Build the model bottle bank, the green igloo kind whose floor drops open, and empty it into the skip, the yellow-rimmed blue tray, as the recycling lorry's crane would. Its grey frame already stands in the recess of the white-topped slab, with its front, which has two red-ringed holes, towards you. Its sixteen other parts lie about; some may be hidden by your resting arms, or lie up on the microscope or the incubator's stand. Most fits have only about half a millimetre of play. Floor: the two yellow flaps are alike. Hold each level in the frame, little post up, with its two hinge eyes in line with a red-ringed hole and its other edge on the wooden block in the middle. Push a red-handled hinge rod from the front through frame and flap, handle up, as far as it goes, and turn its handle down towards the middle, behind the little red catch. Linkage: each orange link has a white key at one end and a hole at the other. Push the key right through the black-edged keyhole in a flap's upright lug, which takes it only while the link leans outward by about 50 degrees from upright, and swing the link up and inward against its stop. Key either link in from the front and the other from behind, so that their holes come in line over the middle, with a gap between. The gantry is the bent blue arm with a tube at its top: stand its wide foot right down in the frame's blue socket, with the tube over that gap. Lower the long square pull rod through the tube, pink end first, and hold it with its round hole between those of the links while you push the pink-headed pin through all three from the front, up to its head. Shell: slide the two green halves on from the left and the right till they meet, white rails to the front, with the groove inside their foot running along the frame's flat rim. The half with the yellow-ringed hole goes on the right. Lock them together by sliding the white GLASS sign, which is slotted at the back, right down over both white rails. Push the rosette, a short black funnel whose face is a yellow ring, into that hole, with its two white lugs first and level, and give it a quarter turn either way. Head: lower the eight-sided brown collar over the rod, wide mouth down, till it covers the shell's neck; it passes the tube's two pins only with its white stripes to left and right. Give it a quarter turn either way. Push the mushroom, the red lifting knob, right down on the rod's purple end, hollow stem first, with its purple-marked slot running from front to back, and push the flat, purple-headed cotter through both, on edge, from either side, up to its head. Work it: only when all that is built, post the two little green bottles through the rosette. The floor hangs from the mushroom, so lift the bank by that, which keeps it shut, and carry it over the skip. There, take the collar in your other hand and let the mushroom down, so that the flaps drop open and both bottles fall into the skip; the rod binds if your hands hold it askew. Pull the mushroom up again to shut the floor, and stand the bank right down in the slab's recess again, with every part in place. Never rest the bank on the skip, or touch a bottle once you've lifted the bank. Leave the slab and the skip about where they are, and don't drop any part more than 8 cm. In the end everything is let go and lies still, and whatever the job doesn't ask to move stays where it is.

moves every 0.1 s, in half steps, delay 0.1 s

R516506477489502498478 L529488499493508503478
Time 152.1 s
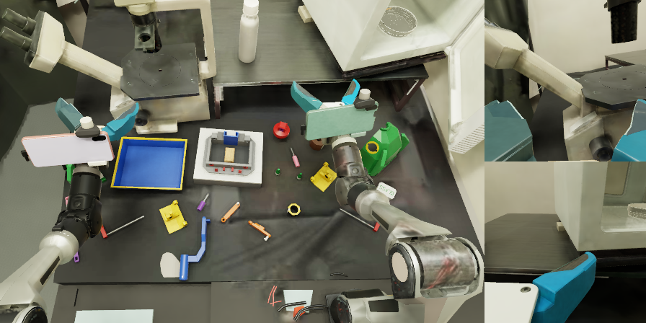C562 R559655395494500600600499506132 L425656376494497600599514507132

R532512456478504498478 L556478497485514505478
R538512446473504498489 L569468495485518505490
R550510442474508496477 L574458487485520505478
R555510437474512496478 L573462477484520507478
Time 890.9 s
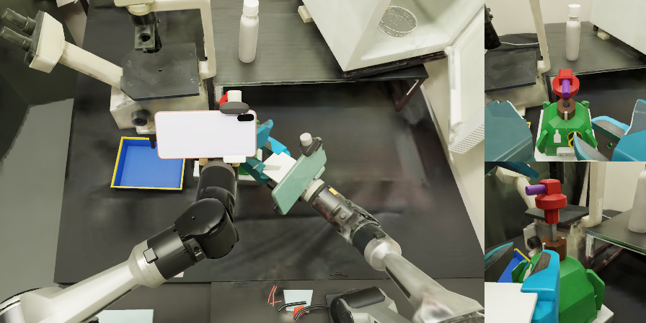C562 R509657350431510572572498570034 L501636353507540591600500493030

R557454552534522464495
R572444570543530453495
R588436578546532437494
R598432577545534427500
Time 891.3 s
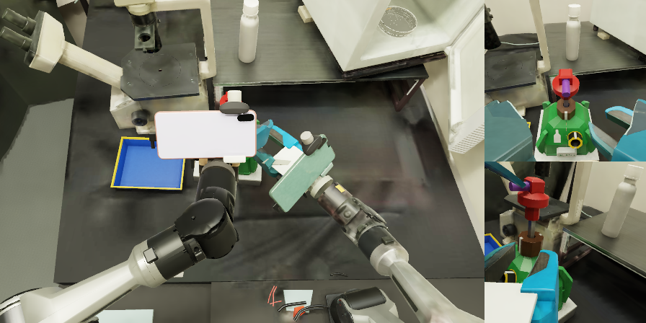C562 R518657357441515580575473560029 L501636353507540591600500493030

R602436567539530418494
R604442557535528413500
R599452542523520409495
R594460530516514404500
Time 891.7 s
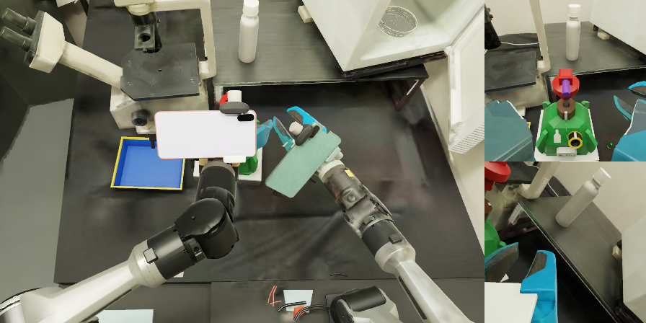C562 R534653367463524590558431542023 L501636353507540591600500493030

R584468516507504405500
R576472507500496404500
R560482494490484405500
R547494489483478410500
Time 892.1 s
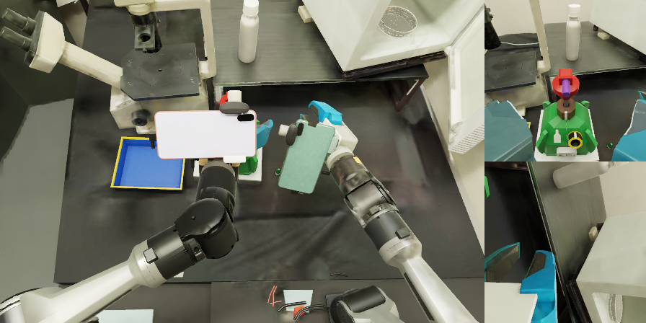C562 R548653369483539590514410542021 L501636353507540591600500493030

R532506482476468413500
R526514481472462415500
R515520476469454420500
R506522475466448425500
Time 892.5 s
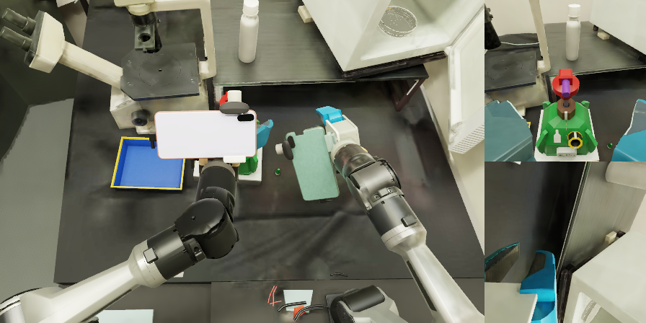C562 R554658365492560580463424554021 L501636353507540591600500493030

R498528473464442433500
R491534473461438438500
R485546472458434446500
R482554472456432449500
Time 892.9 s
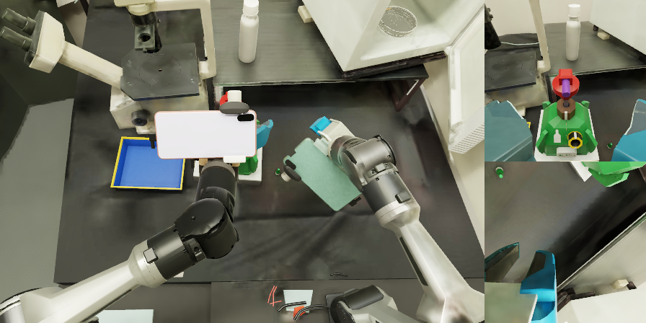C562 R556666359498580560423460550021 L501636353507540591600500493030

R478574475451430458500
R476590478448432466500
R475594483455446477500
R479590489463462487500
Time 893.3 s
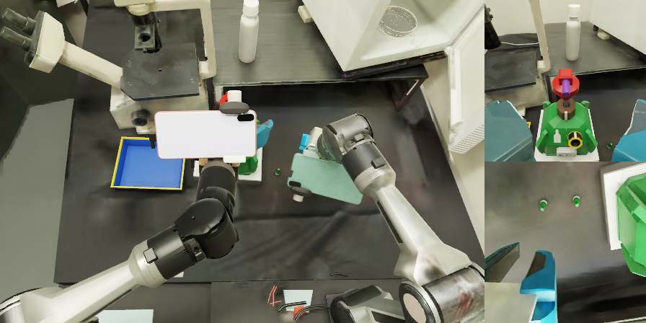C562 R554681353502595532403495523021 L501636353507540591600500493030

R484566499477478495500
R485546505486488501500
R487518510495494504500
R490502513
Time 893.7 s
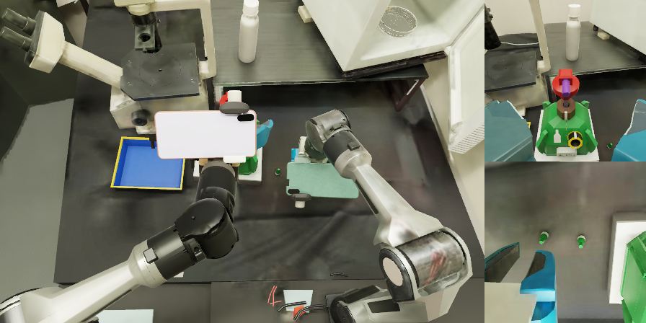C562 R552694350506599516401504511021 L501636353507540591600500493030

R491492515503500507500
R491490515506500506500
R492488516506500506500
R491488518506500506500
R492488516506500506500
R492488516506500506500
R492488516506500506500
R492488516506500506500
R492488516506500506500
R492488516504500505500
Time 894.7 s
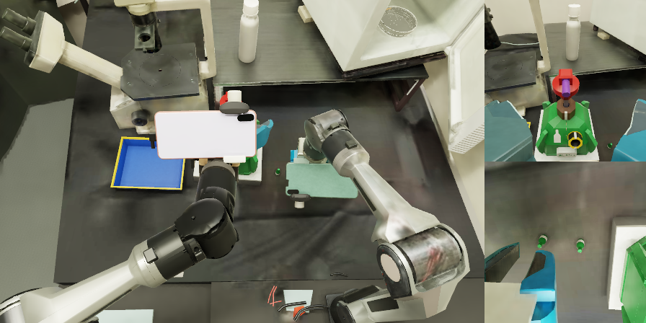C562 R552695350505599514401504510021 L501636353507540591600500493030

R493488515504500505500
R495492511
R497496505
R497496505
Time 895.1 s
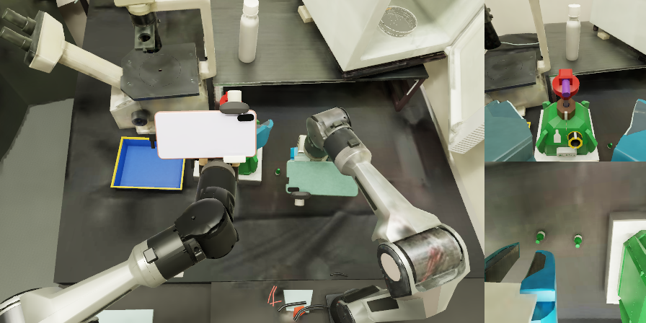C562 R552694351503599515401502510021 L501636353507540591600500493030

R497496505
R497496505
R497498505
R498498503
R498498503
R500498504
R500498504
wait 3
R501518503
R500534504501498498500
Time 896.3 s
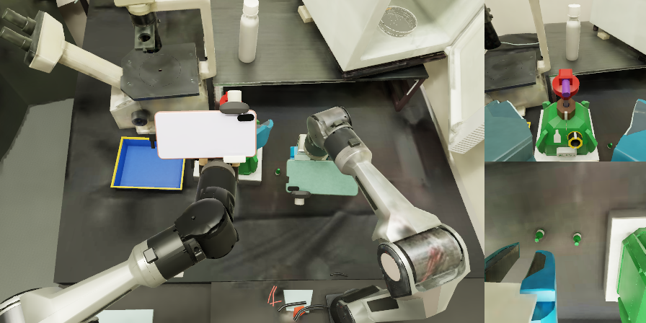C562 R551694352503599516401501510021 L501636353507540591600500493030

R501534503
R501536498
R504534498
R504532498
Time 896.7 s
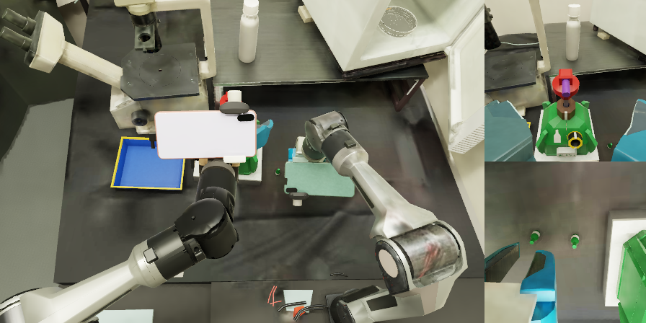C562 R551698353502599517400501510021 L501636353507540591600500493030

R504530498
R505526496
R505524496
R505524496
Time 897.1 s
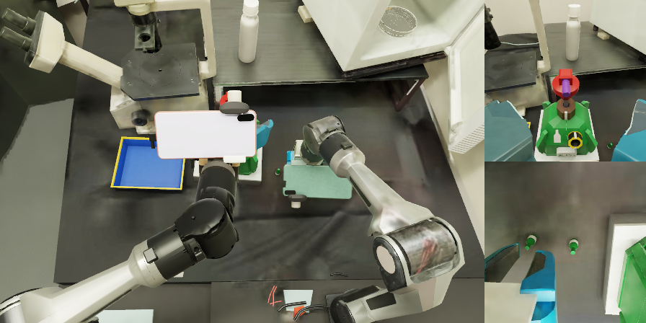C562 R551702353502599517400500509021 L501636353507540591600500493030

R505520496
R505518496
R505516496
R506512494
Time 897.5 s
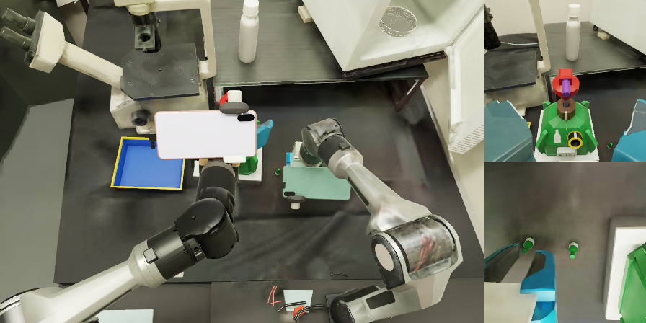C562 R550704353502599517400501509021 L501636353507540591600500493030

R506510494
R506508494
R506508494
R506506494
R506506494
R506506494
R506506494
R506506494
R504506493
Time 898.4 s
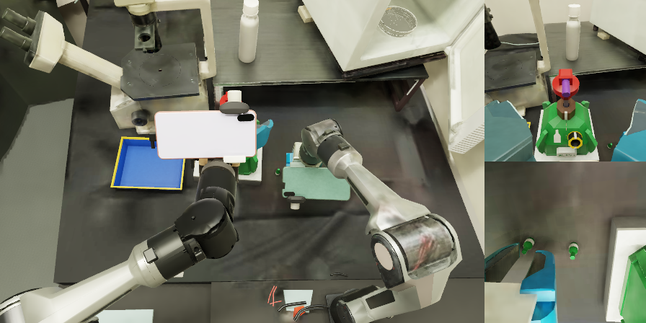C562 R551705353502599517400501509021 L501636353507540591600500493030

R503504495
R499502497
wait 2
R498502499500498500494
R498502499500498500494
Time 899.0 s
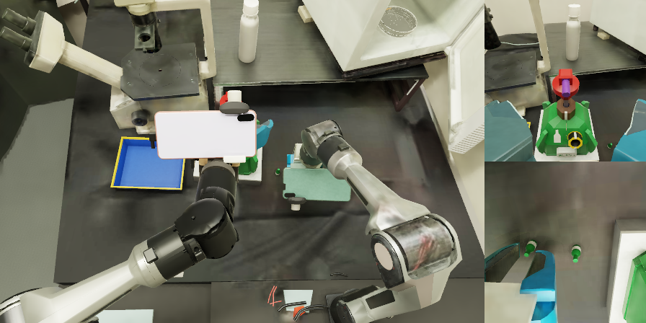C562 R552706353503599516400502510020 L501636353507540591600500493030

R500500500500498500490
R498500499500500500491
R498500499500500500493
R498500499500500500495
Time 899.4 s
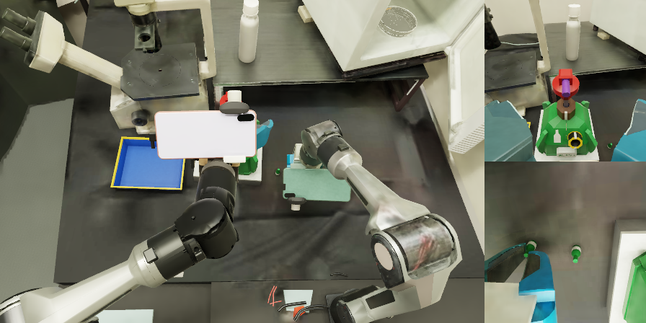C562 R552706353503599516400502510005 L501636353507540591600500493030

hold
hold
hold
R500500500500498500504
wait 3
R498496499 L485512474487508499500
R498494499 L470526449476516497500
R498484499 L451532430468524495500
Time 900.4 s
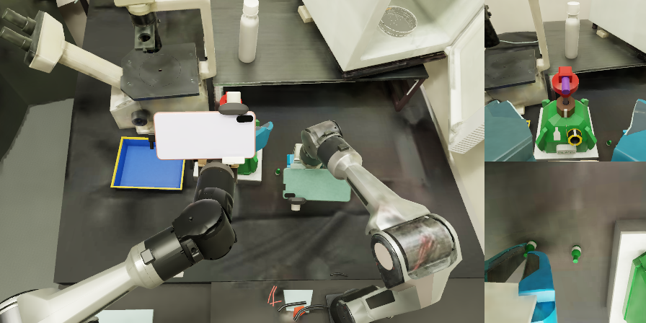C562 R552706353503599516400502510004 L501637350509543590599499490030

R500472500 L438532425466528491500
R512456496507498493500 L415526436476526490500
R522444490511498486500 L400522448484524488500
R510422480522482476500 L390520470495516497500
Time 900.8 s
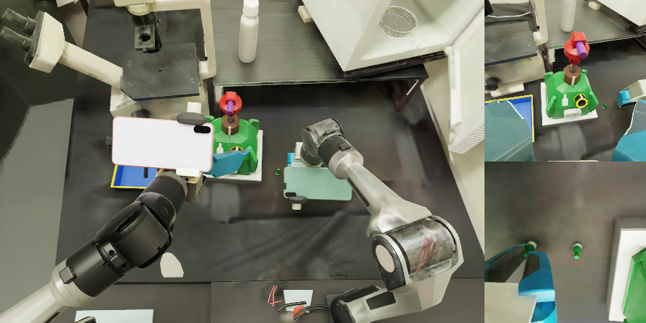C562 R552703353505598518400503508004 L488641339523556579597492477030

R494408471527468467500 L387518485502512504500
R452412463528444466500 L402520487508514514495
R423420462527430467500 L420520481510518522495
R400436457523420470500 L455510486507514516500
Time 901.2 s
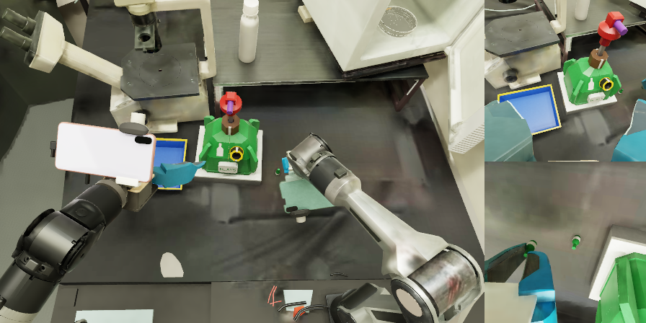C562 R547689349514593535403520487004 L468646336526558577596495471027

R391448452519416469500 L484502492505510508500
R391458447518414467500 L499494497
R394466444520412463500 L502494501
R403470448527414460500 L502492501
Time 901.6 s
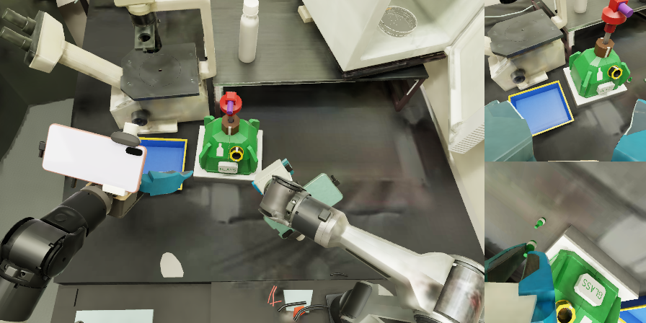C562 R527682341507586551425538446004 L465647334527558577594503465026

R410474452531418458500 L502492501
R425470470541426457500 L502494501
R435464488549432455500 L502494501
R455456517559448461500 L500494500
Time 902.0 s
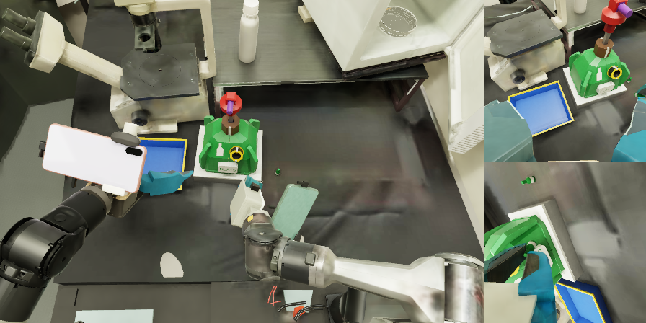C562 R510679332496575566468562428004 L465647334527558577594503465026

R467450538563460466500 L500492500
R482450548558476479500 L502492501
R491452546548486490500 L502492501
R500468538530496497500 L502492501
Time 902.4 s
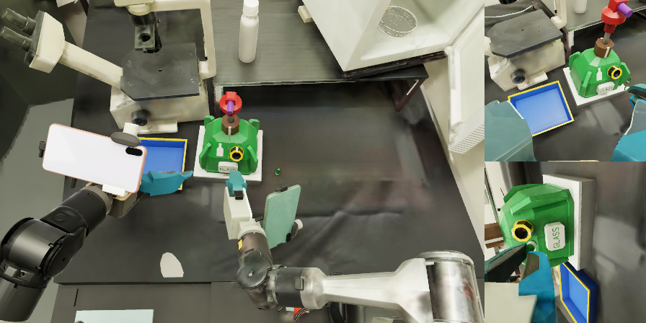C562 R504674337489553584498584446004 L465647334527558577594503465026

R504482531516502501500 L502492501
R507494528507504500500 L500492500
R511502528 L502492501
R509500520 L502494501
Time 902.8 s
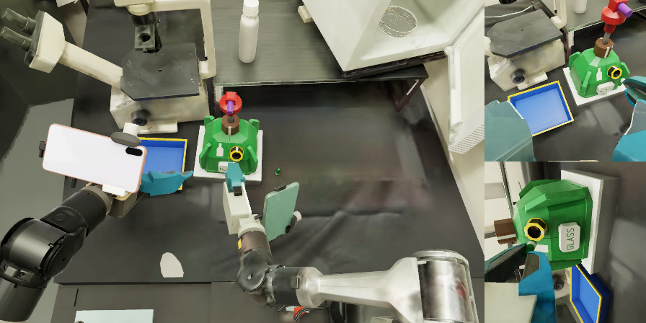C562 R503672341487546588500589454004 L465647334527558577594502465026

R508498514 L500492500
R506496509 L500494500
R508496510 L500494500
R509494508 L502494501
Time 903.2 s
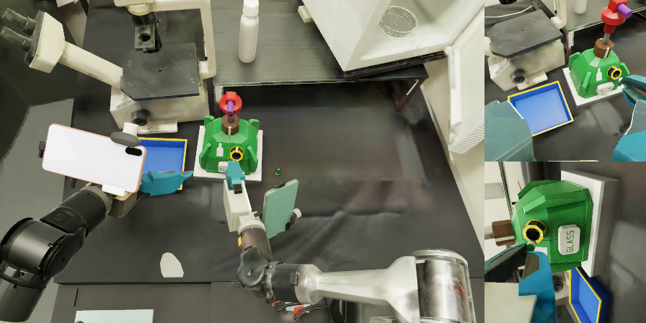C562 R503672342487546588501589454004 L465647334528558577594502465026

R507494507 L502494501
R507494507 L502494501
R509494508 L499494502
R509494508 L499494502
R509494508 L502494501
R509494508 L502494501
R509494508 L502494501
R507496507 L499494502
R507496504 L499494502
R505498503 L502494501
R505498503 L502494501
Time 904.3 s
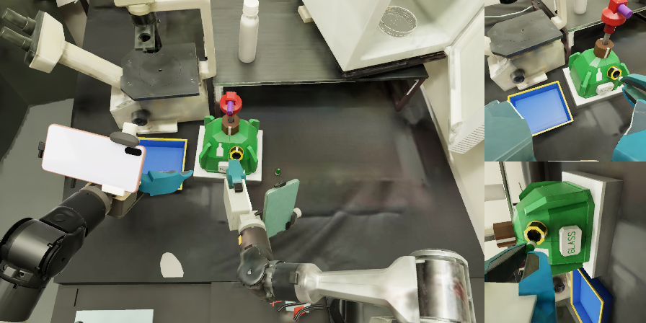C562 R504672342487545588500589454004 L465647334528558577594502465026

R505498503 L502494501
R505498503 L499494502
R505498503 L499494502
R503498502 L499494502
R503498502 L502494501
R504498500 L502494501
R504496500 L502494501
R503496502 L502494501
R502496501 L499494502
R502498501 L499494502
R504498505 L500494500
R503500507 L502494501
R504502509497502501500 L502494501
R501504510 L502494501
R498504511 L499494502
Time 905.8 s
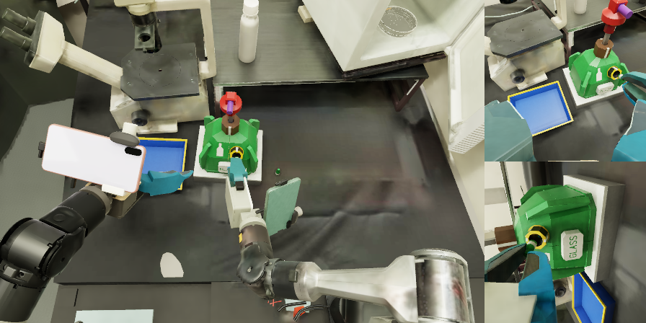C562 R505672344489545589499589455004 L465647334528558577594502465026

R495504509496500500500 L499494502
R492504505 L499494502
R490500501 L502494501
R489500498 L502494501
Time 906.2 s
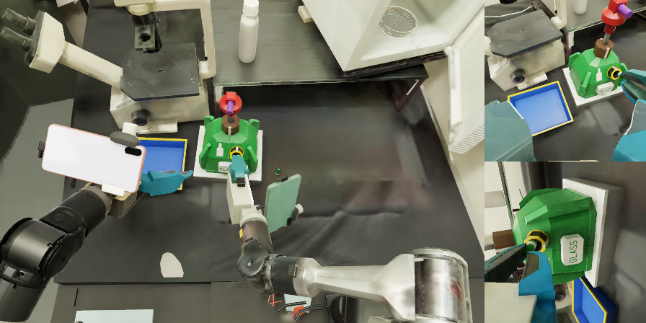C562 R506673346490546588499589454004 L465647334528558577594502465026

R492500498 L502494501
R492500498 L499494502
R492502498 L499494502
R492502498 L502494501
R492500498 L502494501
R492500498 L502494501
R492500498 L499494502
R492500498 L499494502
R492500498 L499494502
R492500498 L502494501
R495500497 L502494501
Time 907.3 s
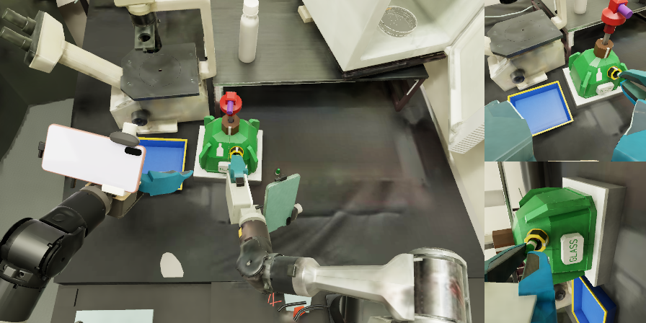C562 R505673346490546588499589454004 L465647334528558577594502465026

L500494500
L499494502
L499494502
L499494502
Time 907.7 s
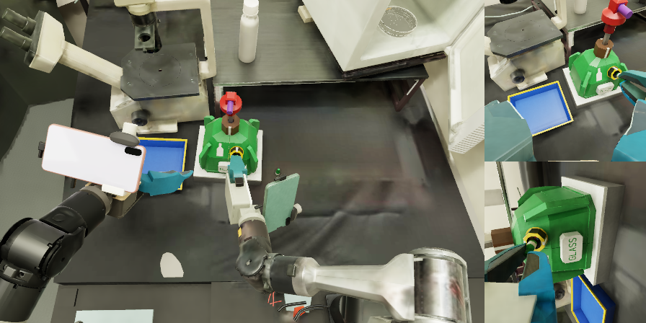C562 R505673345490547588499588453004 L465647334528558577594502465026

R497500501 L499494502
L502494501
R500502504 L502494501
R500504507 L502494501
R501504510 L499494502
R500504512 L500494500
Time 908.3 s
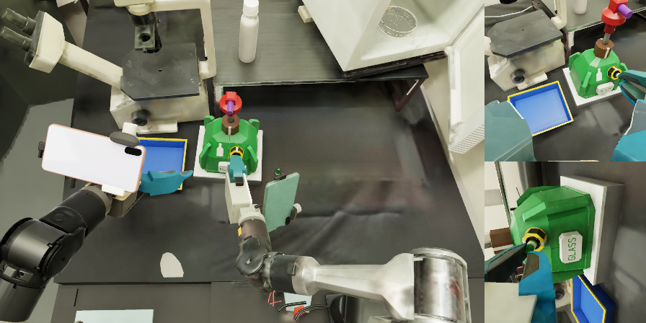C562 R505673346490547588499588452004 L465647334528558577594502465026

R500504512 L502494501
R498502511 L502494501
R498502511 L499494502
R500504512 L499494502
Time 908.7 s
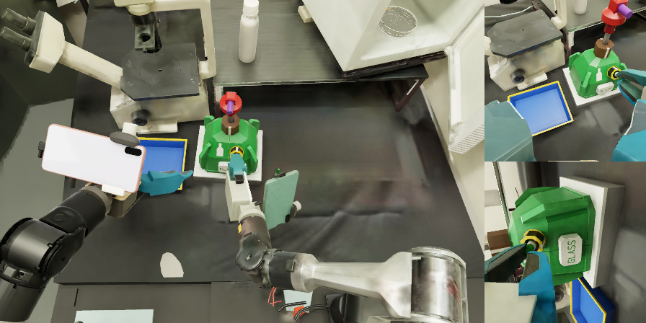C562 R505674347490547587499588452004 L465647334528558577594502465026

R500504512 L502494501
R500504512 L502494501
R500504512 L499494502
R500506512 L499494502
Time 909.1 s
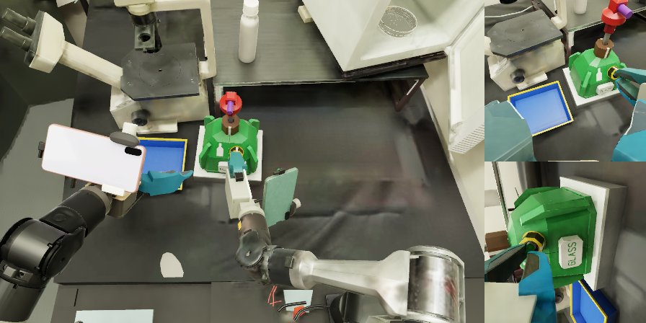C562 R505675349490547587499588452004 L465647334528558577594502465026

R500504507 L502494501
R500502504 L502494501
L499494502
L499494502
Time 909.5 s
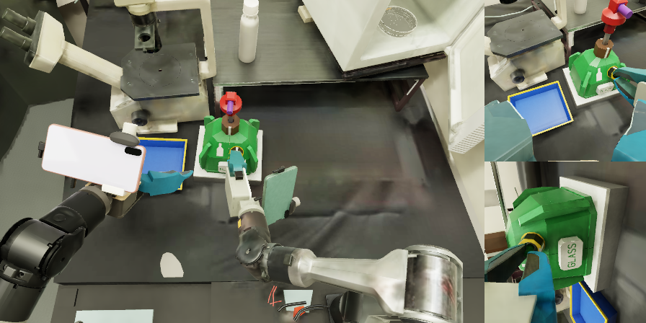C562 R505675350490547587499588452004 L465647334528558577594502465026

L502494501
L502494501
L500494500
L499494502
L499494502
L500494500
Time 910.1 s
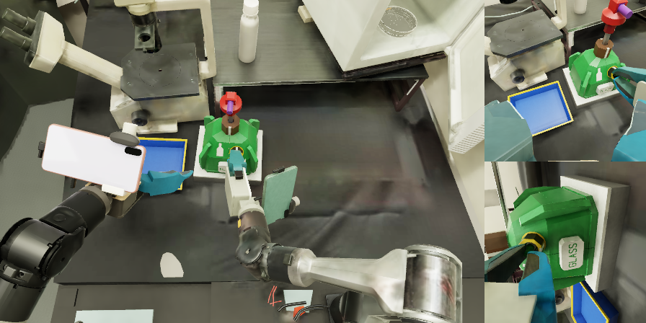C562 R504675350490547588499588453004 L465647334528558577594502465026

L502494501
L502494501
L502494501
R501500498500500500514 L499494502
R501500498500500500513 L499494502
R500500500500500500508 L499494502
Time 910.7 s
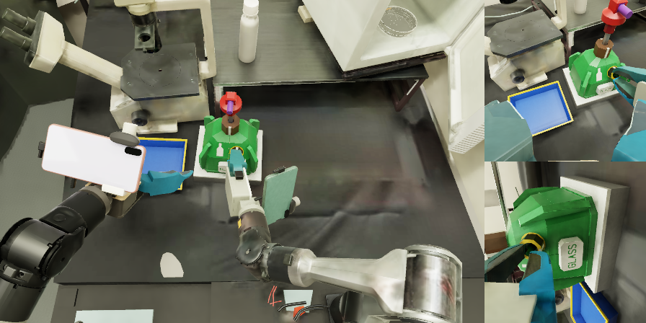C562 R505675350490547588499588453012 L465647334528558577594502465026

L502494501
L502494501
L502494501
L499494502
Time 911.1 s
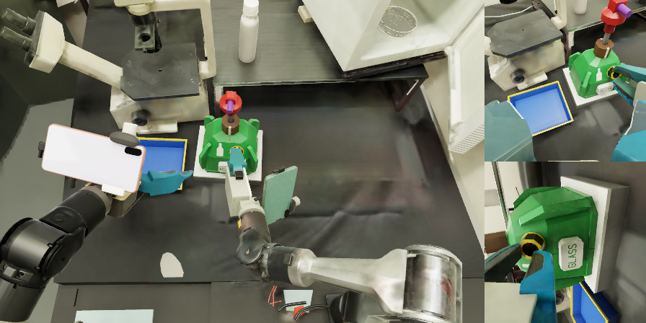C562 R505675350490547588499588453016 L465647334528558577594502465026

L499494502
L499494502
L502494501
L502494501
L502494501
L502494501
L502494501
L502496501
L500496500
L500496500
L500496500
L500496500
R501498494
R501494487
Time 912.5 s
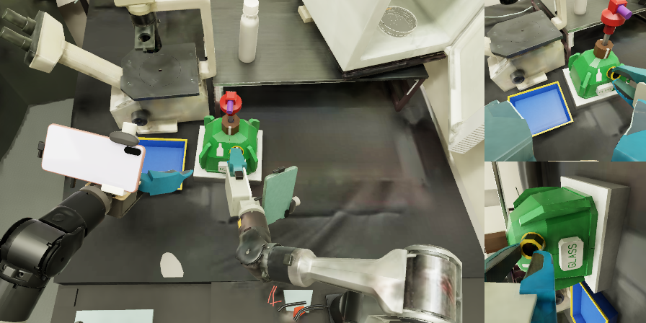C562 R505675350490547588499588453016 L465647334528557577594502465026

R504490479
R507486476
R508482479
R508484486
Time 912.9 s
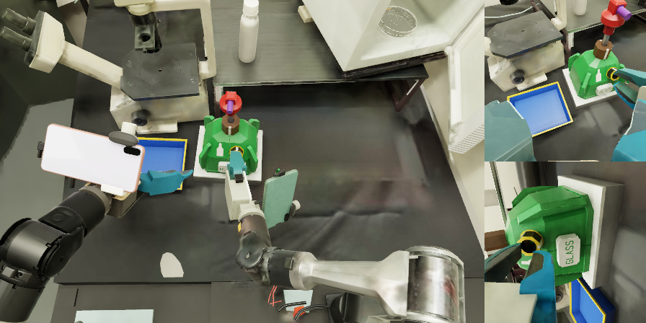C562 R505675348489548587498588452016 L465647334528557577594501465026

R508486486
R507486485
R506484483
R508482484
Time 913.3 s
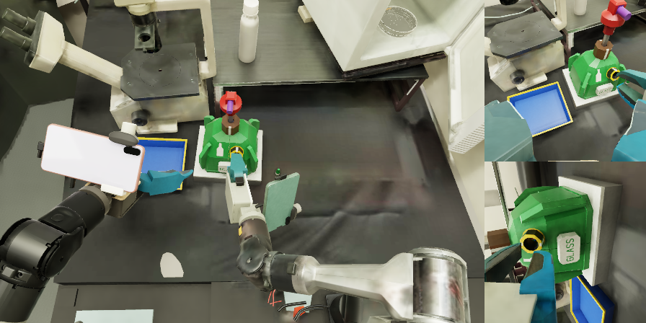C562 R505674346490547587498588452016 L465647334528557577594501465026

R507484488
R507488493
R505490496
R504490498
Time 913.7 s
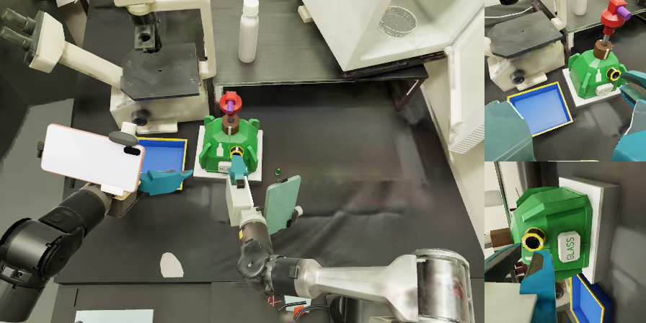C562 R505673344490547587498588452016 L465647334528557577594501465026

R504490498
R504490498
R504490498
R504490498
R504490498
R504492498
R503494499
hold
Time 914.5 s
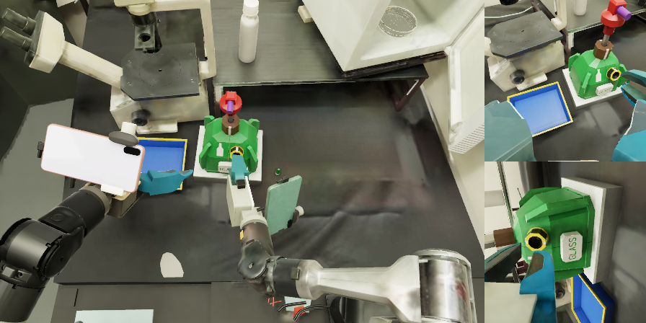C562 R506672344490547588499588453016 L465647334528557577594501465026

hold
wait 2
R520516482487500506500
R541530464477498511500
R537534462474498512500
